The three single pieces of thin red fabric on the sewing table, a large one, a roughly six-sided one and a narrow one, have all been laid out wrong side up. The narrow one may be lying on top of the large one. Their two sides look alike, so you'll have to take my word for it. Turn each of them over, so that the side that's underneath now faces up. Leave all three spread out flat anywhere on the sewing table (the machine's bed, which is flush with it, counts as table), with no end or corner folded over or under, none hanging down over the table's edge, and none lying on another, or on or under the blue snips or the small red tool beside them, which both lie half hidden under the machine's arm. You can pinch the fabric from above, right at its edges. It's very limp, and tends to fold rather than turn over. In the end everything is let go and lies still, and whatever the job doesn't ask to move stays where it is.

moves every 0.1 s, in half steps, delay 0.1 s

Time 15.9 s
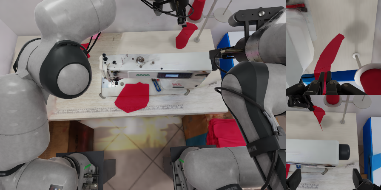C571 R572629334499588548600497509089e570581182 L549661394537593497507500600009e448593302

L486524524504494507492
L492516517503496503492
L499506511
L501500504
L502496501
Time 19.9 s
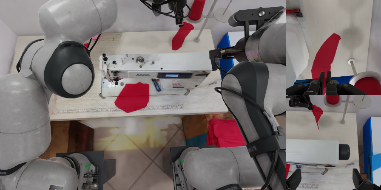C571 R572629334499588548600497509089e570581182 L546664397534594501504498600009e449595302

hold
hold
hold
hold
hold
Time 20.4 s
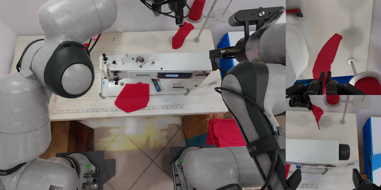C571 R572629334499588548600497509089e570581182 L546664397534594500504498600009e449595302

hold
hold
hold
hold
hold
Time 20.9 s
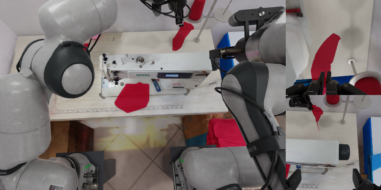C571 R572629334499588548600497509089e570581182 L547664397534594500504498600009e449595302

hold
hold
hold
hold
hold
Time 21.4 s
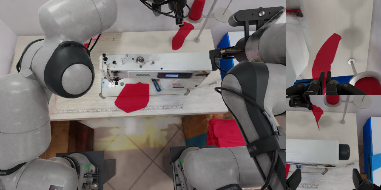C571 R572629334499588548600497509089e570581182 L547664397534594500504498600009e448595302

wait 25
L471512499
L444522498502500500492
L433526495
L410530488500500500492
L399528478500502498492
L396526471
